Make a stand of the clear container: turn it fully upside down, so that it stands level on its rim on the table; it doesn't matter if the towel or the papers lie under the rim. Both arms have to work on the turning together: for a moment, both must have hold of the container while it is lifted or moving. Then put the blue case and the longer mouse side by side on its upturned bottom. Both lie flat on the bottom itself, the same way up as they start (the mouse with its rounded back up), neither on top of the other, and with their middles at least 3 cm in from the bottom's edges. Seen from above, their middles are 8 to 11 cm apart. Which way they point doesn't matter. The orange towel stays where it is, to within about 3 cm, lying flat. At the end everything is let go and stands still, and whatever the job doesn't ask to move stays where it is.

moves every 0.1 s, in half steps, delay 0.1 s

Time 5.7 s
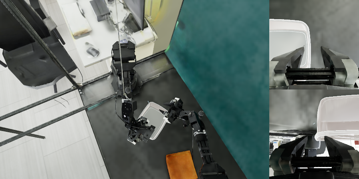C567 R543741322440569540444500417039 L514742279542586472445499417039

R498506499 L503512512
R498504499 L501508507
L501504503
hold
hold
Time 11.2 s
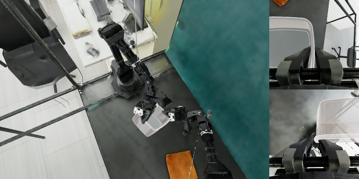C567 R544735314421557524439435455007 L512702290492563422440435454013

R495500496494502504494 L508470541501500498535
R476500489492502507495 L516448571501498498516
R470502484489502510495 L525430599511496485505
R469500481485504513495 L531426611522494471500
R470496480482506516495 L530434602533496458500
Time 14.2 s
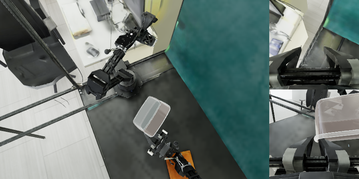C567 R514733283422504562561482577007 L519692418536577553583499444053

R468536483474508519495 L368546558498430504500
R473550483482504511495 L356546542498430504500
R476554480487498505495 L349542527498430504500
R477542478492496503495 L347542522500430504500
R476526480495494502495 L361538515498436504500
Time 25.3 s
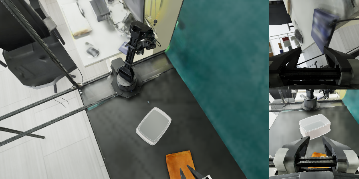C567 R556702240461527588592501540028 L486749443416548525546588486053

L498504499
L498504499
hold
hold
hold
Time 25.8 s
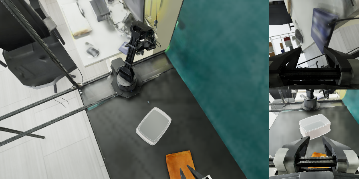C567 R556702240461527588592501540028 L486749443415547525544588485053

hold
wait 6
L505514503
L511528505
L510536507
L506540507
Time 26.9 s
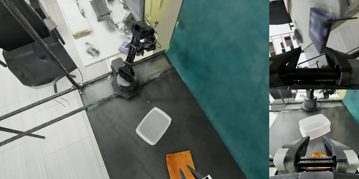C567 R556702240461527588592501540028 L487753443415546525543589485053

L489534510
L476528513
L467522514
L461520513
L465516508
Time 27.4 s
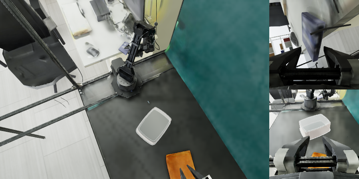C567 R556702240461527588592501540028 L484758445415546526544589486053

L470512504
L480508500
L488506497
L491502496
L492502494
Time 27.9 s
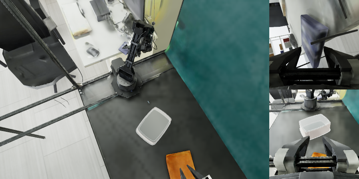C567 R556702240461527588592501540028 L481760447415546527544589486053

L492502494
L494502495
L495500497
hold
hold
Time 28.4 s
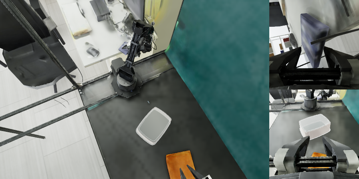C567 R556702240461527588592501540028 L480760446415546526544589486053

hold
hold
L500492500500500500460
L500482500500502500460
L502476501500502500460
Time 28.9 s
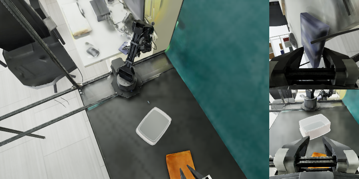C567 R556702240461527588592501540028 L479760446415546526544589486034

L502476501499500497473
L503482499499500497478
L504482500499500497480
L508486497499500497483
L507484499501500498483
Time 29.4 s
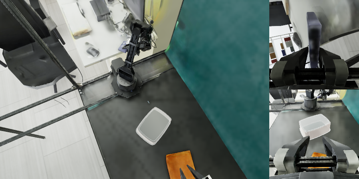C567 R556702240461527588592501540028 L478755446415546525544589485018

L507478503501502498483
L506474505
L505468503
L505460504
L505470504
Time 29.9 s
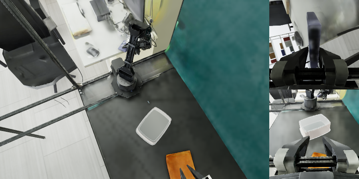C567 R556702240461527588592501540028 L479751446415547524545588484018

L505482504
L505490504
L505492503
L505492503
L503492503
L505492504
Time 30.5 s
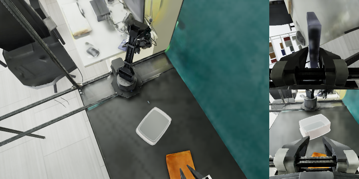C567 R556702240461527588592501540028 L479749446415547525545588485018

L503496503
hold
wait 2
L509472491502504501490
L517446482502508501490
L537414458501518498490
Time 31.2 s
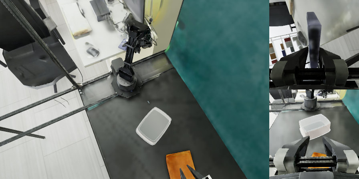C567 R556702240461527588592501540028 L480744445416547528544589484018

L548396438498524499490
L562392423499534497490
L568398414500540500490
L578414411498548499490
L588428408498554499490
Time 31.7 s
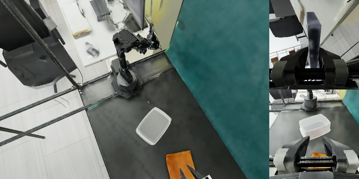C567 R556702240461527588592501540028 L493723431425548546540588474018

L601460405497558501490
L611484406497562501490
L614500400497560501490
L611506397497556501490
L604508387499552502490
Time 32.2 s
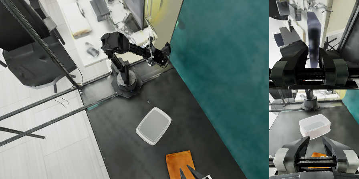C567 R556702240461527588592501540028 L517716409457550576523587456018

L602508379500550500490
L590506370500548500490
L582506364498544499490
L568508357498540499490
L557508352498538499490
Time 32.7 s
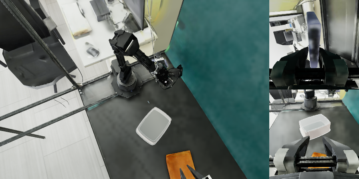C567 R556702240461527588592501540028 L534717384485550585507586450018

L540508347500538500490
L530508344500536500490
L515508342500534500490
L504508343498532499490
L488510343498530499490
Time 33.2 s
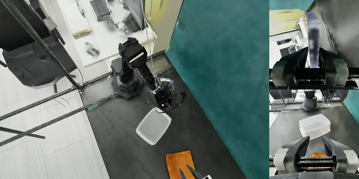C567 R556702240461527588592501540028 L541717352509551586492586450018

L478508342498530499490
L465508345499528497490
L455508348499528497490
L442510352498526499490
L434508355498526499490
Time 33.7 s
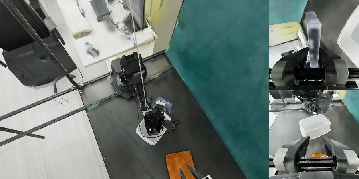C567 R556702240461527588592501540028 L534718320528551581480586453018

L433512372498522499490
L434518389498520499490
L445528413498516499490
L457538432498512499490
L474544460498506499490
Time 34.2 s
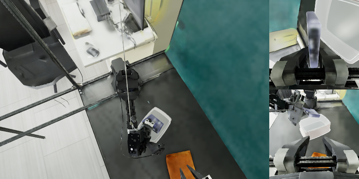C567 R556702240461527588592501540028 L520723295542551575472586457018

L489544480
L501538489
L503532493
L503526495
L503522497
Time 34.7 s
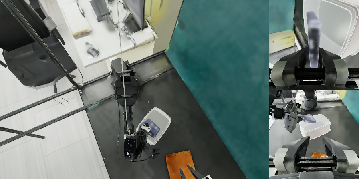C567 R556702240461527588592501540028 L518729292543552574471586457018

L503516499
L503510499
L503506499
L502506501
L502506501
L502506501
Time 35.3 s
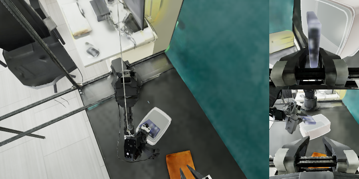C567 R556702240461527588592501540028 L518731292543552574472585456018

L503502499
hold
hold
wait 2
L505496504498498499519
L505494509498500499519
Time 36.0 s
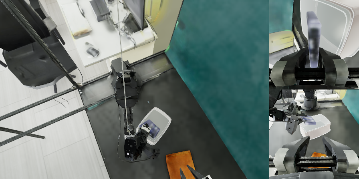C567 R556702240461527588592501540028 L518732292543552574472586456020

L502496501492500503516
L494498489485500509500
L488496479477500512500
L485498471474500514500
L481492465474500512500
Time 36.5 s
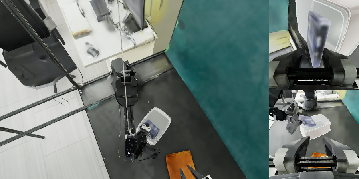C567 R556702240461527588592501540028 L517733291540558571469581451036

L479490460477500512500
L478486457481502509500
L478486457483502508500
L484488468489502504500
L487492481494504504500
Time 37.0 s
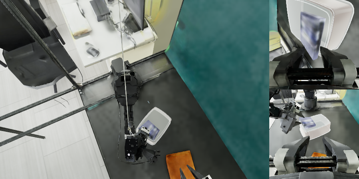C567 R556702240461527588592501540028 L514732284535569563465572440036

L492496490
L493498492
L493498492
L493498492
L494498493
L495498496
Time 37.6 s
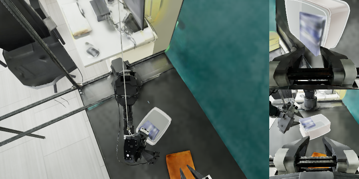C567 R556702240461527588592501540028 L513732283535570562464572440036

hold
hold
hold
hold
L482480510498506499528
L467460520497514501528
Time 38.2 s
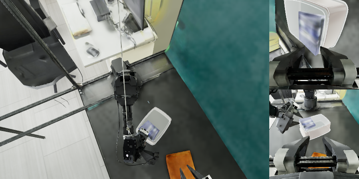C567 R556702240461527588592501540028 L513732283535570562463571440041

L429450549492534503517
L403452572489548506500
L389466588488560508500
L390480595489566510500
L403488601492568512500
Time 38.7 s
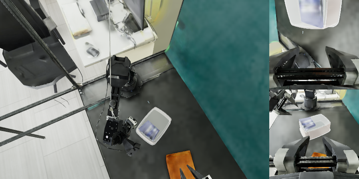C567 R556702240461527588592501540028 L492723296550577539440564452062

L413492599492566512500
L423496597494566513500
L431500594496568514500
L438502588500568513500
L442504583500566513500
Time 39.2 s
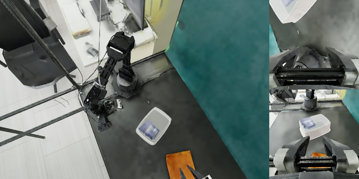C567 R556702240461527588592501540028 L475720314553584508418554482062

L444506580502566514500
L445508576503568512500
L446512574505568513500
L446514574506568511500
L446514574508568510500
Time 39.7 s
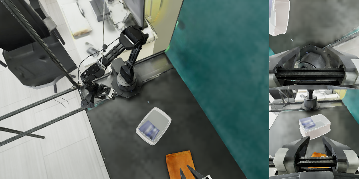C567 R556702240461527588592501540028 L462718330539590482414542527062

L446516574509568509500
L446518579512568508500
L445520582512566508500
L443524591513566506500
L441526596514568504500
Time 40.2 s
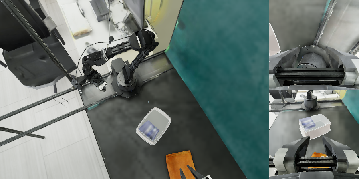C567 R556702240461527588592501540028 L447719349514595473439530573062

L438528606514568502500
L435532613516568503500
L433534623515566500500
L429532630515564500500
L437532636513560500500
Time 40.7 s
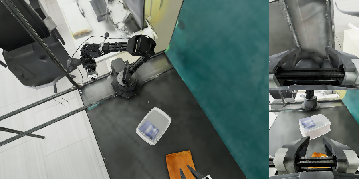C567 R556702240461527588592501540028 L434723371498598480479519596062

L442534641513556500500
L452536643514550498500
L456536645512548497500
L466536645511546496500
L472536648511544496500
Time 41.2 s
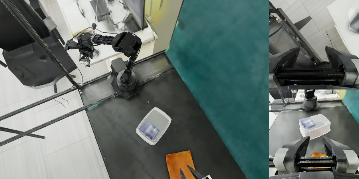C567 R556702240461527588592501540028 L423729405491599493523509597062

L482540650511542494500
L488542651510540493500
L495550630507534494500
L500556610506528496500
L500554572505518498500
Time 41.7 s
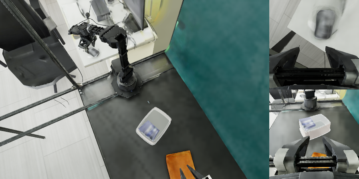C567 R556702240461527588592501540028 L421737434493600502550502586062

L498546547503510497500
L498532523
L499518513
L498510504
L498508504
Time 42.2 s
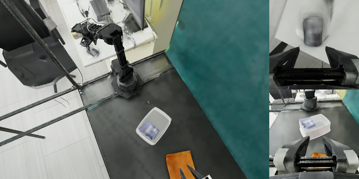C567 R556702240461527588592501540028 L421742440494600503554501584062

L497508501
L497508501
L497506501
hold
hold
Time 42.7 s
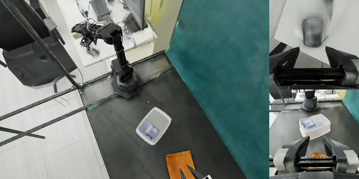C567 R556702240461527588592501540028 L421743440494600503554500584062

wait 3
L489512506
L479526512500502500500
L482536510
L490538502
L495530497
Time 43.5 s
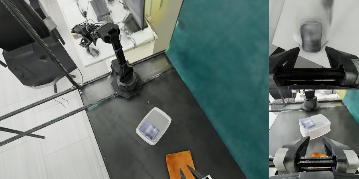C567 R556702240461527588592501540028 L418748442494600504555500583062

L498526495
L502516492
L502510490
L503506488
L505506489
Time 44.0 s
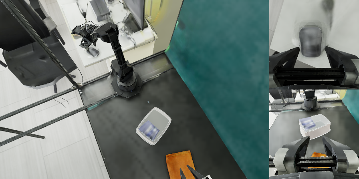C567 R556702240461527588592501540028 L418751443494600504555500583062

L502504490
L501502494
L500500496
hold
hold
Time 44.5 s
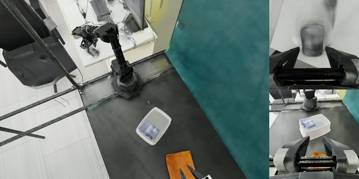C567 R556702240461527588592501540028 L418752442494600503555500584062

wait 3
L502506501
L501512503
L501512503
L502516501
L503520499
L503518499
L503518499
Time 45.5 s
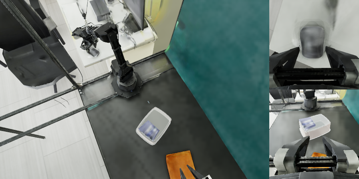C567 R556702240461527588592501540028 L418754442494600504555500584062

L502520501
L502518501
L503520499
L503520499
L503516499
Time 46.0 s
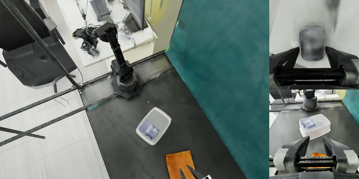C567 R556702240461527588592501540028 L418756442494600504555500584062

L502510501
L502506501
L503506499
L503506499
L502504501
L503504499
hold
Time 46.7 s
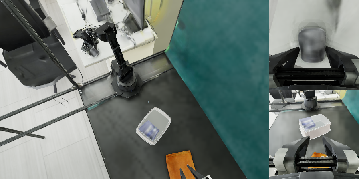C567 R556702240461527588592501540028 L418758442494600504555500584062

hold
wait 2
L501500503500500500460
L502500501500500500460
L500500500500500500460
L500500500500500500460
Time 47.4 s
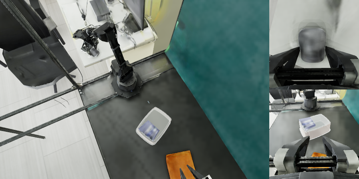C567 R556702240461527588592501540028 L418758442494600503555500584061

L500500500500500500460
L500492500
L500484500
L500464500
L499442502
L495446506
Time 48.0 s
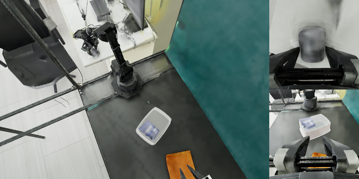C567 R556702240461527588592501540028 L419756440497600501555501584061

L491462511505500504490
L491476509505500504490
L489478510505502504490
L489478510504500506490
L489480510505500504490
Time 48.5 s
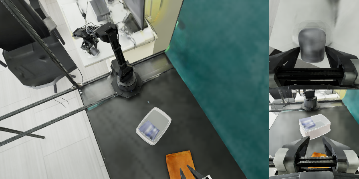C567 R556702240461527588592501540028 L419753441496600502555501584061

L491484509505500504490
L496490505
L498496504
hold
hold
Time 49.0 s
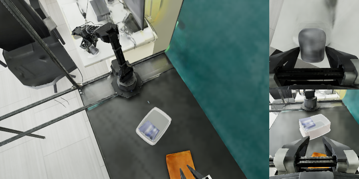C567 R556702240461527588592501540028 L418751442494600503555500584061

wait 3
L501476483500496500490
L502452466500494500490
L505432423500486500490
L509430385497476497490
L515436357497470497490
L522442352497468497490
